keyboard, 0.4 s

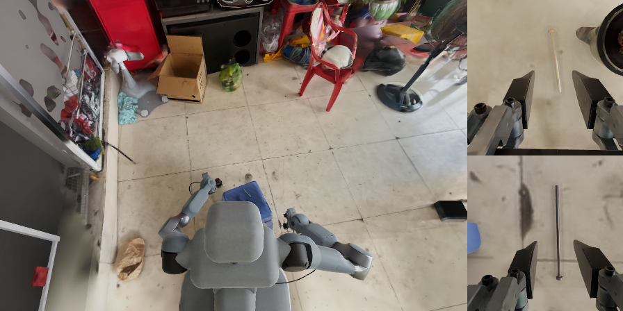R 341 1598 351, -4 99 14, 97 0 22, 36. L -185 1598 613, -5 97 25, 94 -4 33, 35. Camera 1639, -1 87 49, 100 1 0

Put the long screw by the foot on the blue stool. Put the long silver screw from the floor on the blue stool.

R> x1 L> d1 x1
